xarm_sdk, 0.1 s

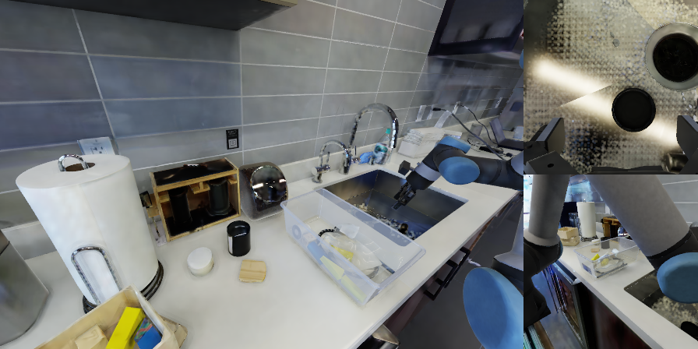R 453 -390 176, 30 10 -95, 31 -95 0, 85. Camera 232 462 636, 73 -52 -45, -58 -82 2
arm.set_servo_cartesian([453.2, -389.8, 176.3, -179.8, -18.8, 18.1])
arm.set_gripper_position(846)

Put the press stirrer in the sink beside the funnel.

arm.set_servo_cartesian([448.0, -353.7, 243.2, -180.0, -14.5, 10.1])
arm.set_gripper_position(746)
